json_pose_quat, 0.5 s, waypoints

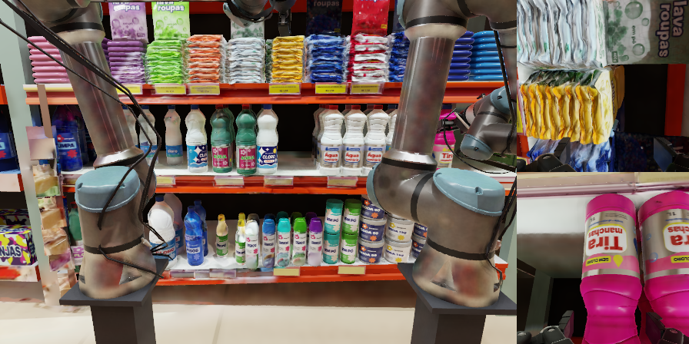R 538 -604 165, 93 -7 -36, 7 100 0, 77. L 448 -25 514, 96 -17 -24, 24 -4 97, 87. Camera -582 26 279, 97 4 -23, 4 -100 0
{"right": {"position": [0.538, -0.604, 0.165], "rotation": [0.567, 0.030, 0.823, -0.021], "gripper": 0.077}, "left": {"position": [0.448, -0.025, 0.514], "rotation": [0.473, 0.602, 0.507, 0.396], "gripper": 0.087}}

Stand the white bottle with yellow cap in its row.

{"right": {"position": [0.515, -0.601, 0.164], "rotation": [0.567, 0.029, 0.823, -0.019], "gripper": 0.078}, "left": {"gripper": 0.088}}
